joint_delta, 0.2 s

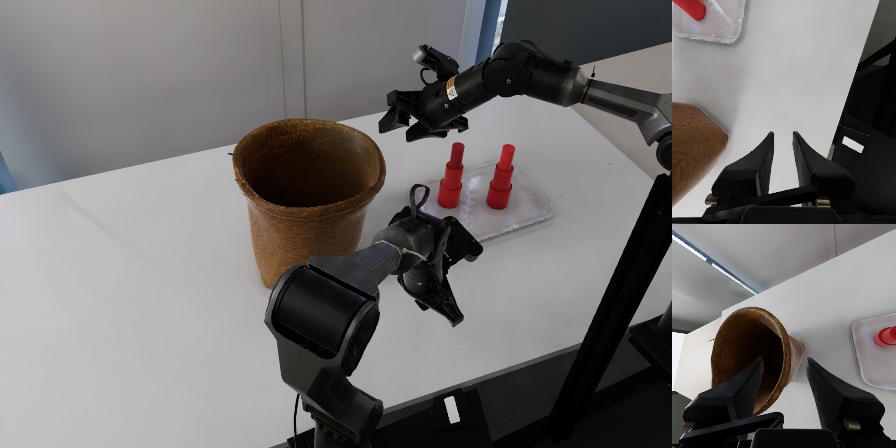R joints 45 106 -103 1 48 51, 385 61 275, 52 47 -72, 2 -84 -54, 56. L joints -53 68 -38 0 43 21, 152 106 119, 23 -24 -94, -95 -24 -17, 26. Camera -427 464 941, 67 -24 -70, -34 -94 0

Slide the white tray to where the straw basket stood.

R497494503502498505501 L500500500500500500501
